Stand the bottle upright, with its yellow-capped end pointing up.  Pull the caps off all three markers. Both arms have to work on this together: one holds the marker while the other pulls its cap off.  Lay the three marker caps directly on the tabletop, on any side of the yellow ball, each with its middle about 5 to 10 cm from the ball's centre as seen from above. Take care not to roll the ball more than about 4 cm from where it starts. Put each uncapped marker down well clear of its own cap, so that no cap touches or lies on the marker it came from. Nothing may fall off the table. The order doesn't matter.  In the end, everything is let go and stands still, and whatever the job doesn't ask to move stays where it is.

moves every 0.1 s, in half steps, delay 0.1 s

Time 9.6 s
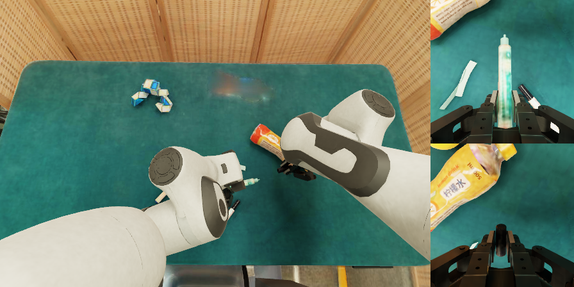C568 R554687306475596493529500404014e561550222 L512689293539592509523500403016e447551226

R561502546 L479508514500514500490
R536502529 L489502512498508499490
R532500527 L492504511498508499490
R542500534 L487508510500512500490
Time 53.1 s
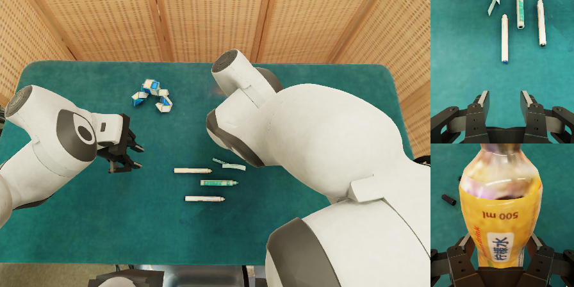C568 R551688331556581482462506408062e537564250 L448683312540592499498500400038e433549222

R501490506484494465490
R497492508484494465490
R495490506482494464490
R497490508482494467490
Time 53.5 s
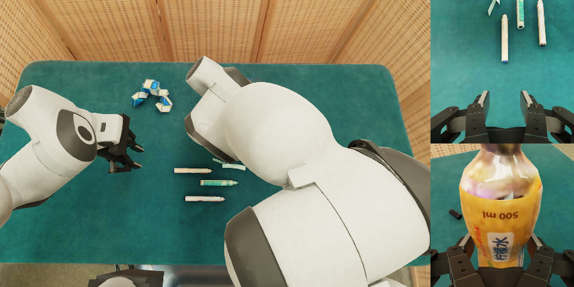C568 R551686332575561477468504405062e528573256 L448683312540592499498500400038e433549222

R498500506484496471490
R499508504488496476490
R501510506492498487490
R500510503
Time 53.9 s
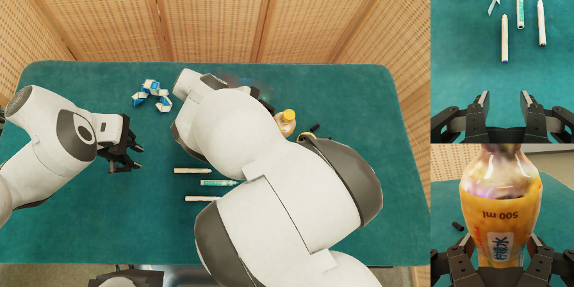C568 R550687332587543475471501404062e520582260 L448683312540592499498500400038e433549222

R502506501
R503512500
R501518498
R500516500
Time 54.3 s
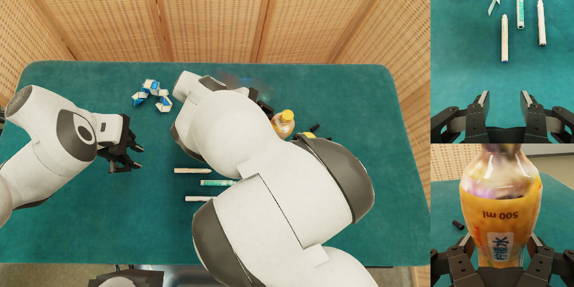C568 R551688333587542474471501404062e519584261 L448683312540592499498500400038e433549222

R500508500
hold
hold
hold
R500502500498502499523
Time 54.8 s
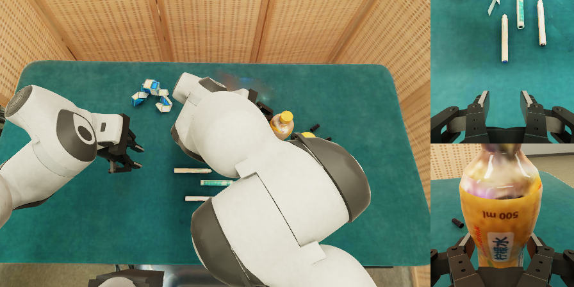C568 R551690333587542474472500404062e519585262 L448683312540592499498500400038e433549222

R500502500498500499523
R500502500500500500523
R500500500500500500516
R502500501500500500506
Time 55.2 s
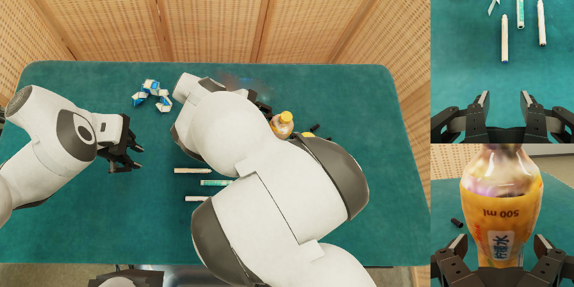C568 R550690333587542474471500404082e519585262 L448683312540592499498500400038e433549222

hold
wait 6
R480482507
R458466513
R437450518
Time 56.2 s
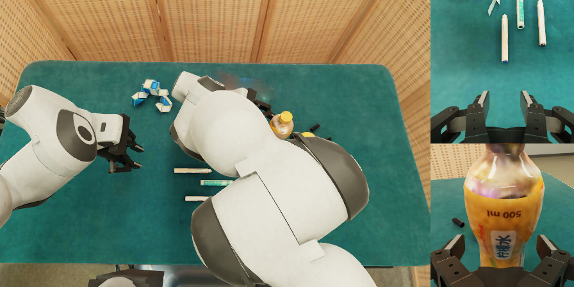C568 R548689334587542474472500404085e518585262 L448683312540592499498500400038e433549222

R434450515
R444458515
R449462514
R471478506
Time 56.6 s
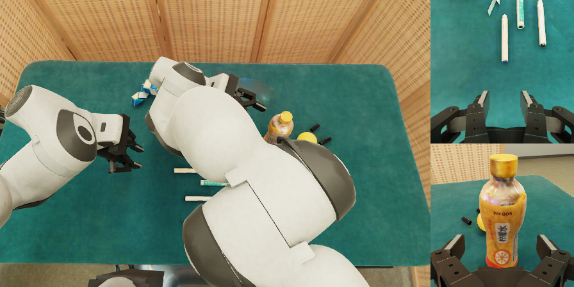C568 R536679338587542475472500404085e516587261 L448683312540592499498500400038e433549222

R490492500
R505504496
R503504500
hold
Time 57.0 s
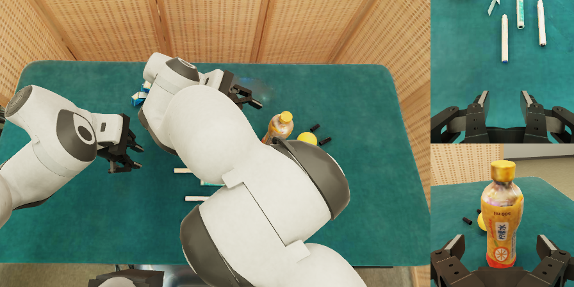C568 R534677338587542474471500404085e515588262 L448683312540592499498500400038e433549222

hold
hold
hold
hold
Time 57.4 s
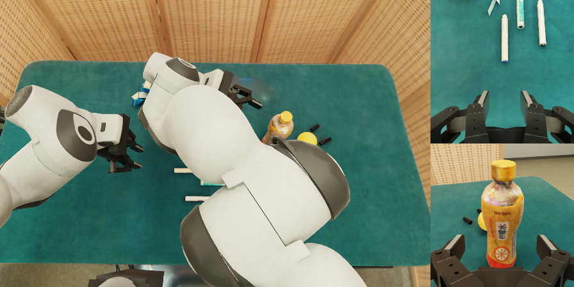C568 R533677338587542474471500404085e515588262 L448683312540592499498500400038e433549222

hold
hold
hold
hold
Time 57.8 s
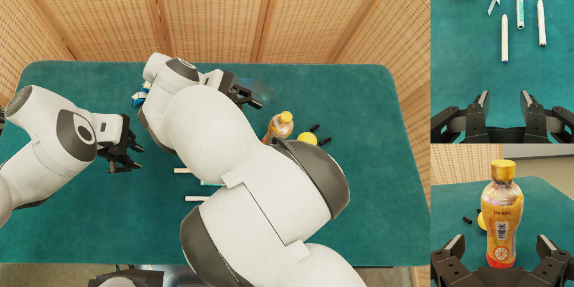C568 R533677338587542474471500404085e515588262 L448683312540592499498500400038e433549222

hold
hold
hold
hold
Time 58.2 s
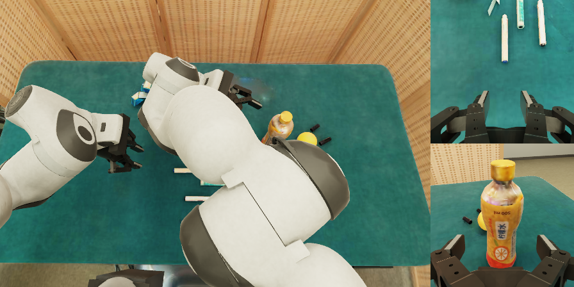C568 R533677338587542474471500404085e515588261 L448683312540592499498500400038e433549222

done
